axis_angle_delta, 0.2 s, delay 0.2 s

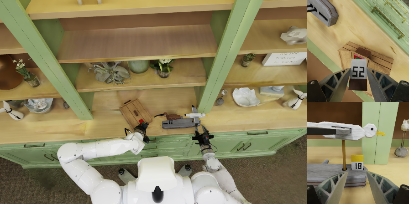R 449 -336 55, 98 1 -18, 1 -100 0, 38. L 458 75 115, 67 -13 -73, -43 73 -52, 29. Camera -85 4 1265, 54 -2 -84, -7 -100 -2

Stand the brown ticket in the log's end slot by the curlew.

right position: 0.0 0.0 0.0; gripper: 3.9
left position: 0.5 -5.8 -0.6; rotation: 0.80 0.18 -0.57 11.4; gripper: 0.0
